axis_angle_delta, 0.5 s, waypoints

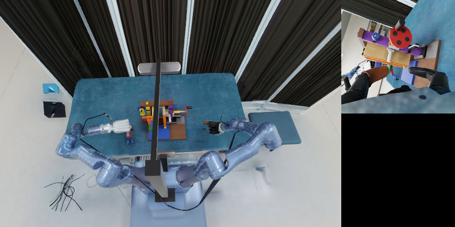R 353 -280 169, 53 84 -12, 22 -28 -94, 31, tips 3 100 112, -8 127 135, -13 79 74, -29 85 66, -47 88 59. L 338 260 127, 8 -2 -100, 12 -99 2, 35, tips -2 100 116, 14 133 135, 23 76 91, 36 82 75, 55 87 71. Camera -157 -29 1265, 47 -2 -88, -5 -100 -1

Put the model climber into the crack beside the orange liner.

right position: 0.0 0.0 0.0; gripper: 3.6; thumb: 0.0 0.0 0.0; index: 0.0 -0.1 0.0; ring: 0.0 0.0 0.0; little: 0.0 0.0 0.0
left position: 0.5 0.0 -3.8; rotation: 0.61 -0.56 -0.56 1.7; gripper: 4.2; index: 0.0 0.0 0.0; ring: 0.0 0.0 0.0
